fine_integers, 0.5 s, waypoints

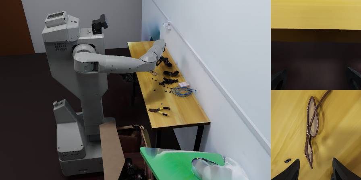R 572 227 79, -18 6 -98, 82 56 -11, 50. L 366 252 -55, 78 1 -62, 2 -100 0, 89. Camera 133 -1592 1090, 12 82 -56, 99 -14 0
57187,22661,7909,-13972,-26022,416,4980,36640,25189,-5483,-28268,-238,-13623,8891

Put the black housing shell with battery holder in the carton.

67400,17771,8109,-8923,-29917,69,7906,36640,25189,-5483,-28268,-238,-13623,8891
